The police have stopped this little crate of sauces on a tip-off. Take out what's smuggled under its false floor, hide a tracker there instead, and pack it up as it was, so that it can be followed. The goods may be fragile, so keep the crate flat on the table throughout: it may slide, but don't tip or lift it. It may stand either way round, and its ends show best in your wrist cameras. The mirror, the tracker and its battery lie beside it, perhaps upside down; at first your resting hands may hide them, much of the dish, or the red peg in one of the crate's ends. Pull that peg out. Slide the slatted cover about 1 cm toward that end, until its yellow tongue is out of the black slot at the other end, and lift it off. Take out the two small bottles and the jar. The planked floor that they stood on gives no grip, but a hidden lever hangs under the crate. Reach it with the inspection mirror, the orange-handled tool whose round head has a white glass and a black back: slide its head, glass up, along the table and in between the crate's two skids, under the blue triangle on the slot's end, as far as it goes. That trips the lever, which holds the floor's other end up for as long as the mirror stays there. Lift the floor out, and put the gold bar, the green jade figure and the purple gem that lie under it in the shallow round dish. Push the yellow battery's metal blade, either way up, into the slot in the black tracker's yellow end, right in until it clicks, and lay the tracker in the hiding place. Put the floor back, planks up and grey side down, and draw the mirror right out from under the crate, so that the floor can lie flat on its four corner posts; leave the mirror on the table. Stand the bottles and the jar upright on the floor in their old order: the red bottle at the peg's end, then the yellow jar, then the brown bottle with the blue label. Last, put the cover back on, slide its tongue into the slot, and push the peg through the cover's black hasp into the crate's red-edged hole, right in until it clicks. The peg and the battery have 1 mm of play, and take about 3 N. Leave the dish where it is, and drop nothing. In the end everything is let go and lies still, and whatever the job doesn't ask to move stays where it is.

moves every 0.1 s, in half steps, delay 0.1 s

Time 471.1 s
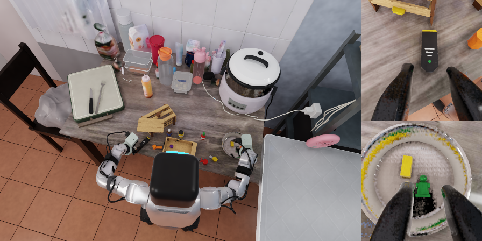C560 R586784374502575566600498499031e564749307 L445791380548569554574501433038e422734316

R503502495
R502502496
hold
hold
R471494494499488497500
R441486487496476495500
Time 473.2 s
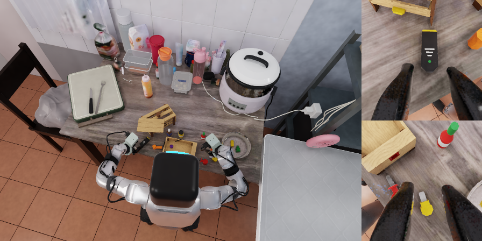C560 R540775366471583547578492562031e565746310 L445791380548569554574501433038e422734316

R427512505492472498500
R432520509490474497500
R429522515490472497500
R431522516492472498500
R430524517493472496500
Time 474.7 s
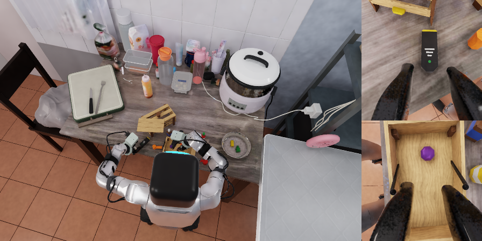C560 R499784373457589514531500595031e544739334 L445791380548569554574501433038e422734316

R476502515501492498500
R479500514501492498500
R482500513503492499500
R480500512504492497500
R480498512504492497500
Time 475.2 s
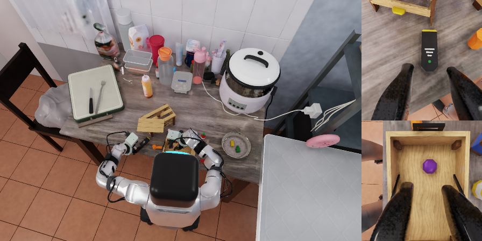C560 R495786374456590509524502597031e538738336 L445791380548569554574501433038e422734316

R485496512504494497500
R490496511
R494496508
R494494508
R495494506
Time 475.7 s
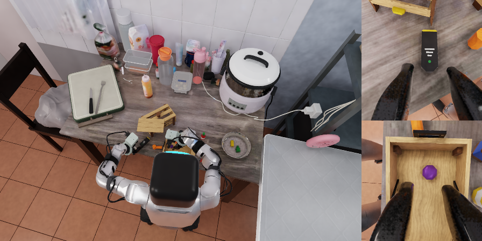C560 R493786375457590508522502598031e536738336 L445791380548569554574501433038e422734316

R495494506
R497496505
R498496504
hold
hold
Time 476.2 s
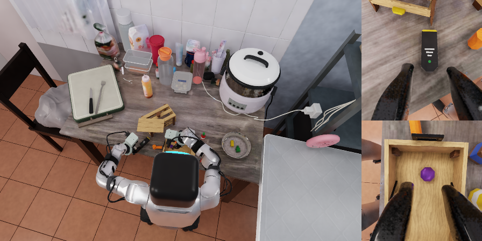C560 R492785376457590509521501598031e535737337 L445791380548569554574501433038e422734316

hold
R486524504500498500500
R476550508
R478552507
R495542506
R503524504
R503514499
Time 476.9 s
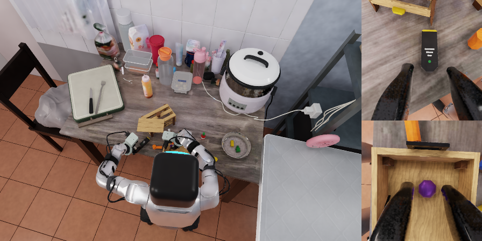C560 R488792377457590509520500598031e529739336 L445791380548569554574501433038e422734316

R502510496498498499479
R504508497498498499479
R504508497498500499488
R504508497498500499492
R504506497498500499492
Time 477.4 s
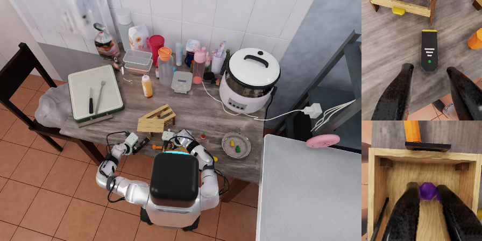C560 R488793377456589508519500598019e528739336 L445791380548569554574501433038e422734316

R504506497498500499492
R505482496
R505456496
R505434496
R498426495
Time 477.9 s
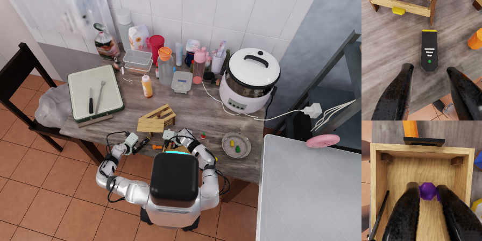C560 R490789378458590509520499598019e530738337 L445791380548569554574501433038e422734316

R497450494
R494474495
R493490496
R496492500
R496492500
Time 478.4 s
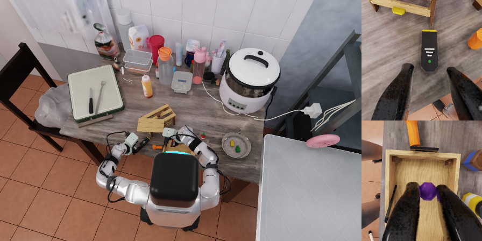C560 R490782377459591509520500598019e532735338 L445791380548569554574501433038e422734316

R496492500
R496494500
R498496499
hold
hold
hold
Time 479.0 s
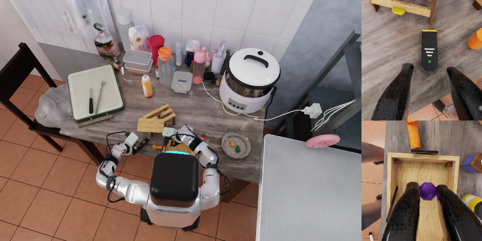C560 R489781377457590508519500598019e533734338 L445791380548569554574501433038e422734316

hold
R530490500501512498490
R557480498501524498490
R569476498502528501490
R563478492501528503490
R566480494501530503490
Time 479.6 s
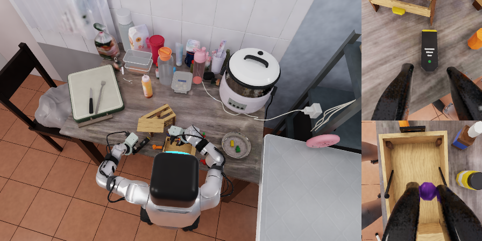C560 R499778377459590514532500595019e541735336 L445791380548569554574501433038e422734316

R564482498500528500490
R567486497500530500490
R572492497502532501490
R569494498502530501490
R568494500502530501490
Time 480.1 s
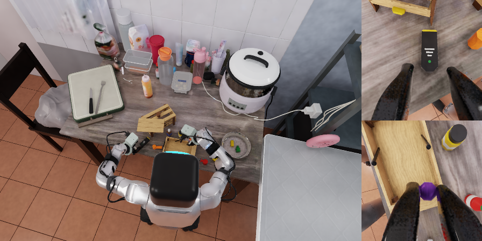C560 R513776376463590522551500586019e550735332 L445791380548569554574501433038e422734316

R574496501501532503490
R571498499501530503490
R572496500502530501490
R575496499502532501490
R572498500502530501490
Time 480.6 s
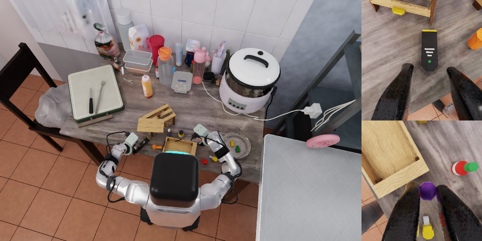C560 R530775376469590531571500571019e558737326 L445791380548569554574501433038e422734316

R572500500502530501490
R577500500502532501490
R575500499500532500490
R578506498500532500490
R583512496500534500490
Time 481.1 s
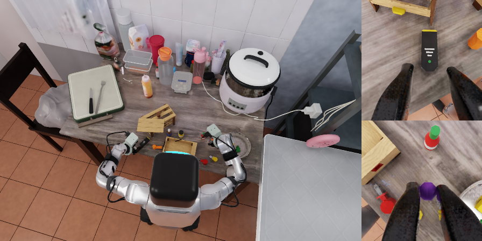C560 R545775376476589538584500554019e563737321 L445791380548569554574501433038e422734316

R581514497501532498490
R577520500501530498490e515496481
R580530499501530498490e512500481
R579540496500532500490
R572550497499530502490
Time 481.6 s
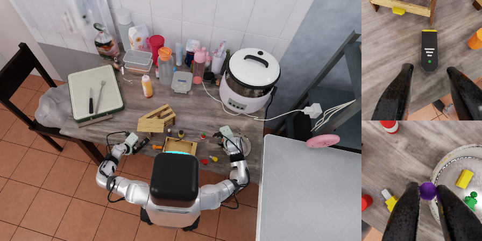C560 R561779375485589542594500533019e566737317 L445791380548569554574501433038e422734316

R571552499500528500490
R572560497500526500490
R559566495500520496490
R546570495500516496490
R526552493498508495490
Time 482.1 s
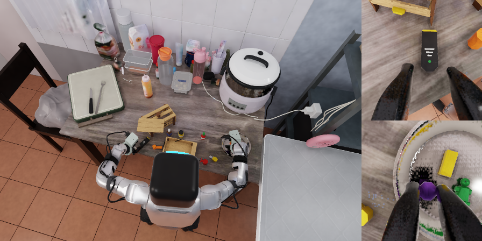C560 R572789375490589545599503517019e565741316 L445791380548569554574501433038e422734316

R520532492498504495490
R515516492498502495514
R511512492497500496509
R509510491497500496506
R509508491
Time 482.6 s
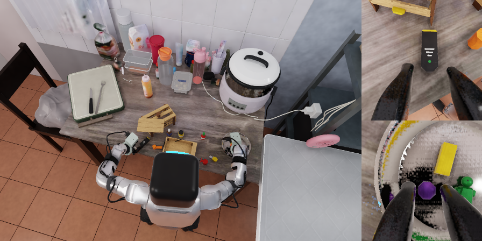C560 R575795375492589546599502513028e563742317 L445791380548569554574501433038e422734316

R507482490
R507458486
R505438482
R502434483
R498458487
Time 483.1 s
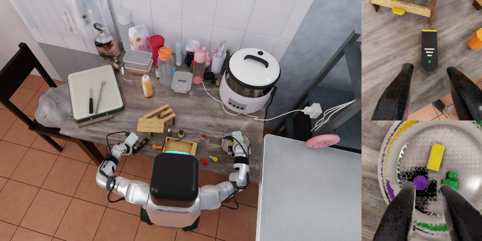C560 R577788374494589545599499514028e566740315 L445791380548569554574501433038e422734316

R499482493
R496496498
R501498498
hold
R504500497
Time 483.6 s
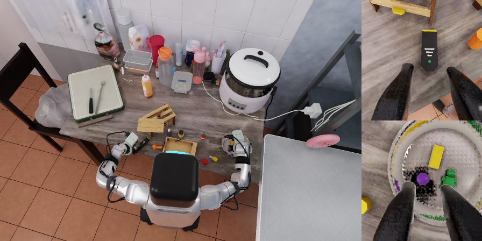C560 R576784373493589545599500514028e567739314 L445791380548569554574501433038e422734316

R504500497
hold
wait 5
R489500492502486501513
R475500482505470503513
R465498477509460505508
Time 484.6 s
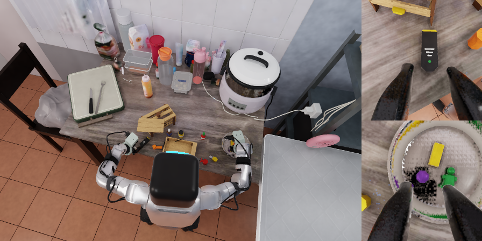C560 R576784371492589545599500517036e568738312 L445791380548569554574501433038e422734316

R457496479512456507500
R456494481512456507500
R458490485514456507500
R459490483513456509500
R460494481513456509500
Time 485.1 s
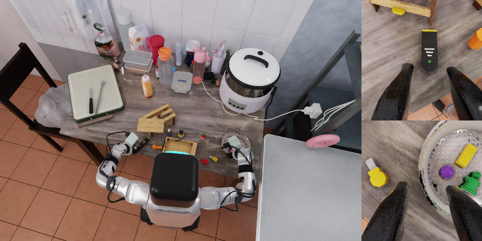C560 R569785366476586545590502544040e571738304 L445791380548569554574501433038e422734316

R461496480512458507500
R464500479512458507500
R466504478512460507500
R472508481511462506500
R482510486508472502500
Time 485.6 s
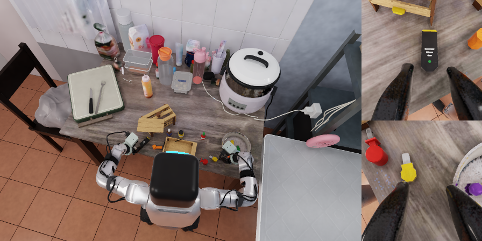C560 R559785360454580540569504572040e572738299 L445791380548569554574501433038e422734316

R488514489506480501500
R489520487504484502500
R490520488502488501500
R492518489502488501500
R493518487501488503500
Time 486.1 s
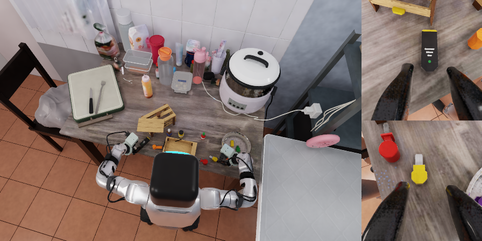C560 R556787358448577537558500582040e572740298 L445791380548569554574501433038e422734316

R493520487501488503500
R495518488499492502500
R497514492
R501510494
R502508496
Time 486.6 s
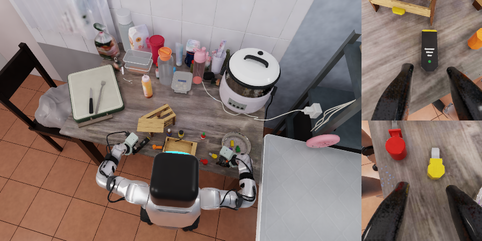C560 R555789356445576534552500585040e571741298 L445791380548569554574501433038e422734316

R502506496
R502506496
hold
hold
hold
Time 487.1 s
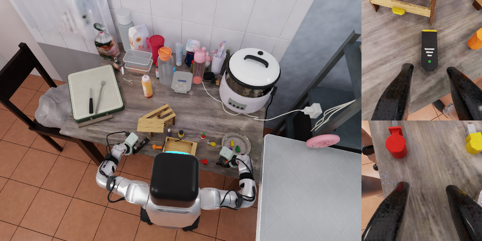C560 R555790356444576534552501585040e571741298 L445791380548569554574501433038e422734316

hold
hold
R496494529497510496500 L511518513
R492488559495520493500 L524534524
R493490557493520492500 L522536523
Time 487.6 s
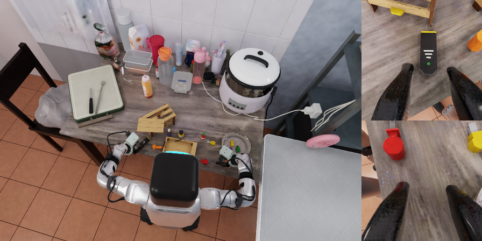C560 R555790357445576534553501585040e571741299 L446791380549569554574500433038e422735317

R493500555490522493500 L508526515
R496504563489526490500 L503518511
R497504557491524491500 L504512509
R506510537491520491500 L503506504
R507510531493514492500
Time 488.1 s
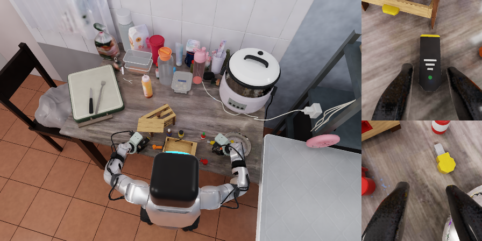C560 R552788373456581539567501574040e566742312 L449797384548569554575500433038e428739321

R501506532496512495500 L502500501500502500461
R502504530497512494500 L504500502500502500461
R503504524498510495500 L504500502500502500475
R502502522498508495500 L502500501500502500477
R501500519499506497500 L502500501500500500477
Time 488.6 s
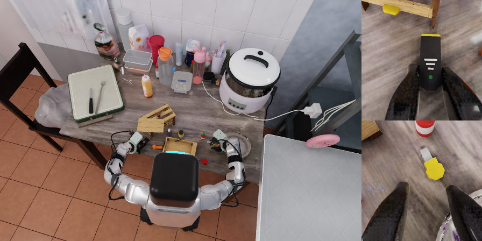C560 R552790378461584539573502568040e563742317 L449797385549569554574500433023e428739321

R501498516 L502500501500500500477
R500496513499502497500 L510472494504504502490
R499496511 L520444488507508504490
R499494511502500496500 L525430486511510506490
R498494508 L544438480518514505490
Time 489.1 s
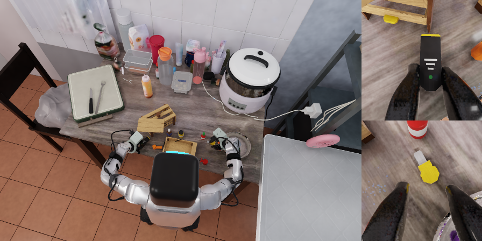C560 R552790380463584539575502566040e561742320 L450792383548569554572504430023e425736319

R498494508 L558446472525520509490
R498492508 L548462478521516507490
R496492507 L550460481524520510490
R497494505 L553460481527522512490
R498496504 L562458481532526517490
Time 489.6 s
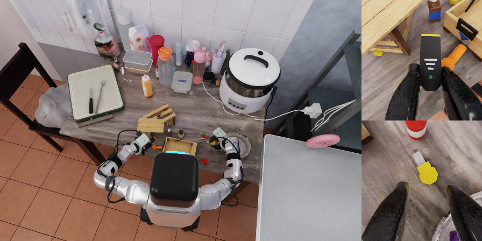C560 R552790381464585539575501566040e561742320 L460782379552563558562519424023e420731316

L568462486532528517490
L568468500532528517490
L567470510535528516490
L562478519531526514490
L551484523527522514490
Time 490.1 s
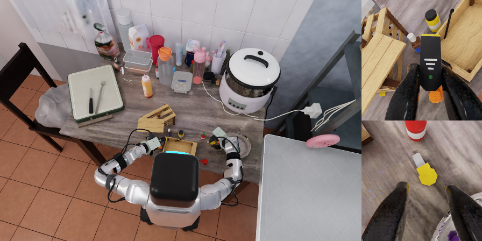C560 R552790381464585540575501566040e561742320 L475774378558555560541544420023e421730318

L542490524523516512490
L520498517513508509490
L515498515511506508490
L515494515511506506490
L520494513511508506490
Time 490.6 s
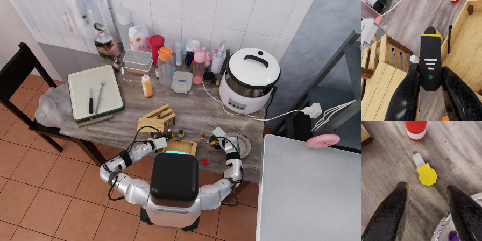C560 R552790381464584540575501566040e561742320 L483773381561551561529557423023e425733322

L516494513509506505490
L516494513510506503490
L514492512510506503490
L515492510510506503490
L515492510510506503490
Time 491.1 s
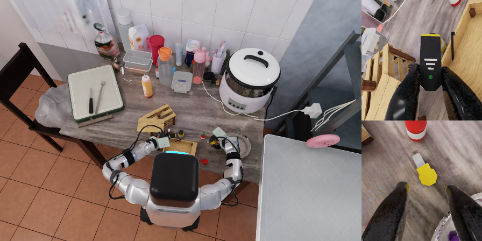C560 R552790381464584540575501566040e561742320 L486772384562550561523562425023e428734325

L511494508506504501490
L506494505
L503494504
L504494502
L504492502
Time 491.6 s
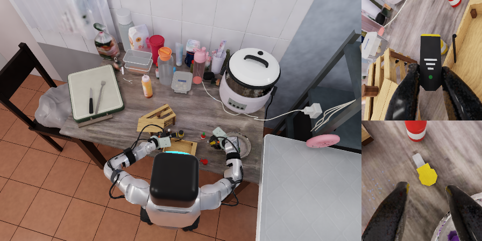C560 R552790381464584540575501566040e561742320 L488772384562549561521564426023e429734326

L504492502
L504494502
L501494503
L501494503
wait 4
R494516508500502500495
R488530514500502500495
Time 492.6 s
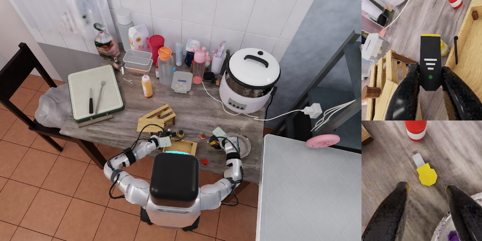C560 R552790381464584540575501566040e560742321 L488771385563548561521565427023e429734326

R489536517
R495534513
R498528508
R499522506
R504512502
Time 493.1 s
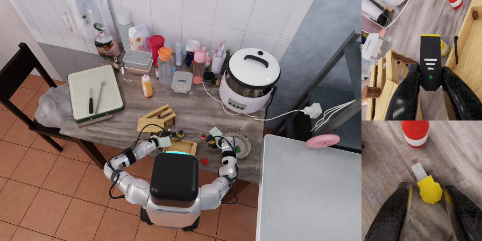C560 R548796385464584540575501566036e556743324 L488771385563549561521565427024e429734326

R503508499
R503504499498498499463
R503504499498498499463
R504504497498500499472
R502504496498500499472
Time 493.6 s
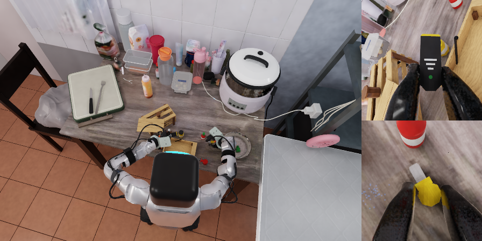C560 R549797385464584540575501566028e554743326 L488771385563548561521565427024e429734326

R502504496498500499472
R502504496
R502504496
R502504496
R502472496
R502440496
R498444499
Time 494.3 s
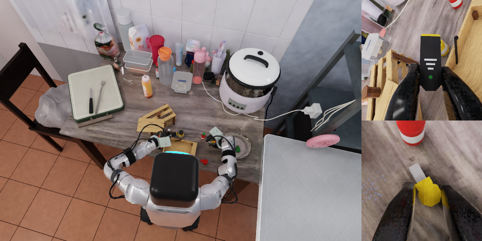C560 R550795385466585539576500565028e555743325 L488771385563548561521565427024e429734326

R488466505
R487484507504498505490
R492486507504498505490
R492486507504498505490
R495490506
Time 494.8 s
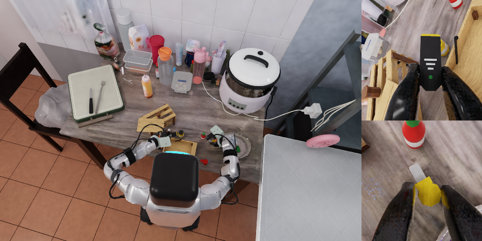C560 R550791384466586538575500566028e558741324 L488771385563548561521565427024e429734326

R496490507
R497492505
R498494504
hold
hold
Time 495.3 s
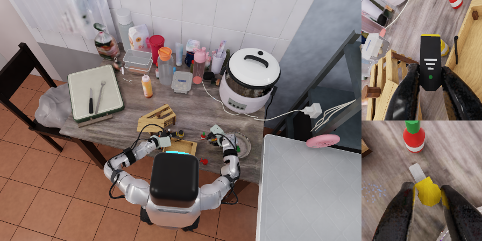C560 R549789385465585539575501566028e558741324 L488771385563548561521565427024e429734326

hold
R491504482501516498490
R484508462501532498490
R477506449500542500490
R474500450502544501490
R482514461504538502490
R485532469502528501490
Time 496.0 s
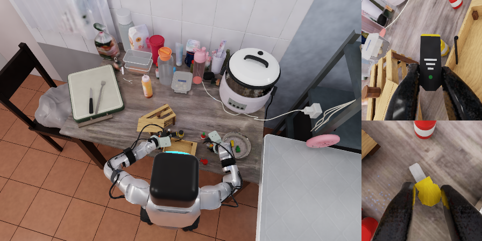C560 R546792376475585546589500546028e560749315 L488771385563548561521565427024e429734326

R498528487503516499490
R500520496501508498490
R503510499
R499510497
R501508494498500499516
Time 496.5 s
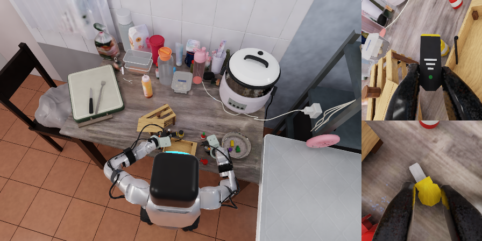C560 R544796374479584550593501538028e557755311 L488771385563548561521565427024e429734326

R501508494498500499516
R501508494498500499513
R501508494
R500506496500484500500
R500504496502468501500
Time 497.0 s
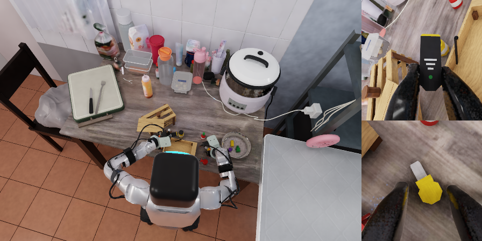C560 R544796373479584549593501538042e557755311 L488771385563548561521565427024e429734326

R501504494504456502500
R498502495504454502500
R497502496505454503500
R500502496504454502500
R503504495504454502500
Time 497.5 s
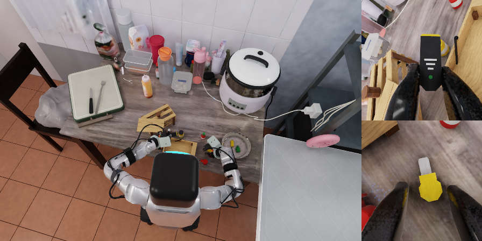C560 R544796372462582543576502564042e562750310 L488771385563548561521565427024e429734326

R505502494504454500500
R505504494503470499500
R506504497501486498500
R505502498500496500460
R504500500500500500460
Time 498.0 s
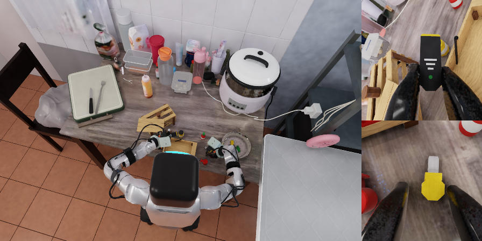C560 R544797371452580535559501581035e563747312 L488771385563548561521565427024e429734326

R504500502500500500471
R504500502501500498477
R504500502501500498477
R500500500500500500477
R491464504505494498490
